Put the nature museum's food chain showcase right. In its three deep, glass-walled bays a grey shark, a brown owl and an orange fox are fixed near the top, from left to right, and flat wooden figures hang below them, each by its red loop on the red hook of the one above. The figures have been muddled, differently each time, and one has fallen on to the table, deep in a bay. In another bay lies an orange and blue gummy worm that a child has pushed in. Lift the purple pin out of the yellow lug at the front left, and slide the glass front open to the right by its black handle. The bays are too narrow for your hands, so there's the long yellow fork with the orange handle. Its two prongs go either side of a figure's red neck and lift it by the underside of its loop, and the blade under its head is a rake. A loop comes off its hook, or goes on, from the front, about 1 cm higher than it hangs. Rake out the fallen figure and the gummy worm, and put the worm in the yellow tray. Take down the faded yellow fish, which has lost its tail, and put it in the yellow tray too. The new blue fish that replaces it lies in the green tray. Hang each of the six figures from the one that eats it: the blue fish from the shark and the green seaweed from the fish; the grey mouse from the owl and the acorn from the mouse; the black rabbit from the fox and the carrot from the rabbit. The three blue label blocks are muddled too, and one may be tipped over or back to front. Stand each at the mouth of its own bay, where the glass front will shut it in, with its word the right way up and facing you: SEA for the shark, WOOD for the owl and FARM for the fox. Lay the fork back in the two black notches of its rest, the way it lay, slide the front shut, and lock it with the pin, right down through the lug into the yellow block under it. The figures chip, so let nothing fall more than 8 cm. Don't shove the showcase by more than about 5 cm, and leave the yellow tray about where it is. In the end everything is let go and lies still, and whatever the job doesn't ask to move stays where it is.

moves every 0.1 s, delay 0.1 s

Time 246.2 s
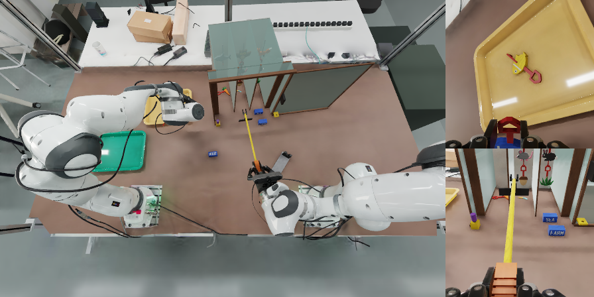C572 R535716298484548586598501518022e626596255 L419728379443571542574566488025e391604285

R470528471499505499490 L531498502510499493490
R469531470499504499490 L533497500509499493490
R469533469499504499490 L535497500510499491490
R466534466498504499490 L540496500511499490490
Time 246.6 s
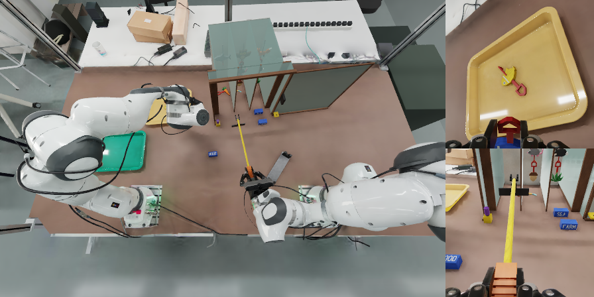C572 R527719292483548586598501519022e616598254 L428728378448570549579562495025e392604285

R473530471498505499490 L532497500509499492490
R483527479498506499490 L535496498509499491490
R493523486499506498490 L539496497510499489490
R500519490499506499490 L542495496510499488490
